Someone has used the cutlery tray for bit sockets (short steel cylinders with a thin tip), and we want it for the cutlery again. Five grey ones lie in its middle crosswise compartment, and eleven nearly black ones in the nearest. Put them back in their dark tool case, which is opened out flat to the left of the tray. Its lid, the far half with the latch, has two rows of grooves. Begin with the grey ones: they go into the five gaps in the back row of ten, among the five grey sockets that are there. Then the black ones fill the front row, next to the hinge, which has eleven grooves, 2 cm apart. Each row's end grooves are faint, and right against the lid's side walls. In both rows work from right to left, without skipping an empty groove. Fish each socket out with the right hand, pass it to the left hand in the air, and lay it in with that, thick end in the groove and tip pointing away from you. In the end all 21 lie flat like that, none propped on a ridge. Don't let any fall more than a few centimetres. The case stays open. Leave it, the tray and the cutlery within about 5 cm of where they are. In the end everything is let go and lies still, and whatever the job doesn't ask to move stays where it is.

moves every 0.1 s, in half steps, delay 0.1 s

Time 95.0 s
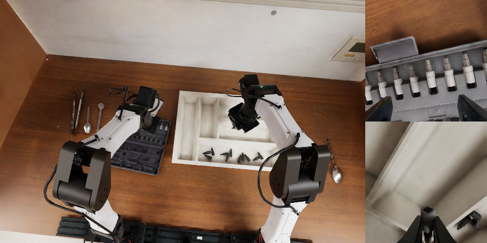C565 R555690334490600501552506415011 L470697341500593536590516459058

R434458517486530546500 L551434475542526508500
R434456519486530546500 L551436475540524509500
R434456517484530545500 L551436475540524509500
R434456517482530545500 L551436475541524506500
R434458517482532543500 L551436473541524506500
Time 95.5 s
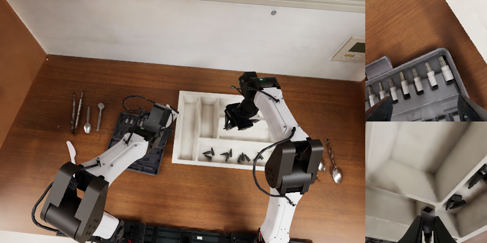C565 R545687331468594487536499407011 L482692335504582557580532449058

R436458517480532543500 L551438473542526508500
R435456515477532541500 L551440475542526508500
R435456515477532541500 L551442475542524508500
R435458515477532539500 L551444473542524508500
R435456513475532540500 L551444473540524509500
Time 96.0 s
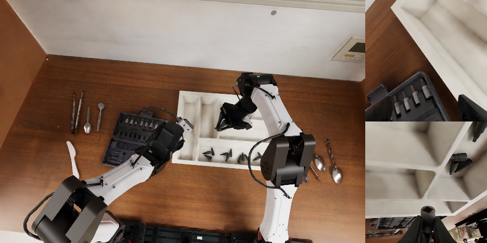C565 R536685329448582477520485403011 L494687330513565575567550445058

R435456513473532538500 L549446473540524509500
R435456511471532538500 L551444475540524509500
R435458513471530536500 L551448475540524509500
R450460515482524529500 L534458483527516508500
R450462515482522529500 L528470484522514511500
